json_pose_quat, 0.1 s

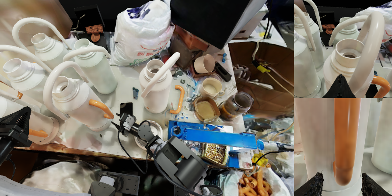R 282 228 134, 36 93 2, 93 -36 1, 44. L 193 385 440, 96 6 -28, 7 -100 2, 0. Camera 102 11 781, 43 10 -90, 12 -99 -6
{"right": {"position": [0.282, 0.228, 0.134], "rotation": [0.402, -0.574, -0.397, -0.592], "gripper": 0.044}, "left": {"position": [0.193, 0.385, 0.440], "rotation": [0.012, -0.801, -0.032, -0.598], "gripper": 0.000}}

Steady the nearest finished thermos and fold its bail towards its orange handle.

{"right": {"position": [0.290, 0.242, 0.121], "rotation": [0.388, -0.594, -0.396, -0.583], "gripper": 0.045}}
